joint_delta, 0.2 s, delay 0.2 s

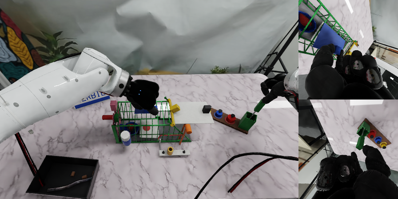R joints -63 -45 76 -80 -64 -1 49, 570 -453 201, 8 15 -99, -86 51 1, 33, tips -4 -127 197, -8 -174 195, 4 -124 128, 12 -119 122, 28 -129 114. L joints 29 -65 -22 -66 121 -44 43, 529 4 182, 24 3 -97, 7 -100 -2, 16, tips -21 142 183, -24 168 181, -11 135 117, 3 131 110, 8 131 91. Camera 160 -9 615, 69 1 -73, 2 -100 1

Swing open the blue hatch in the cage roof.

R500500500500500500500503t501499500i501501500 L461460514587493472551512t496496502i498504502
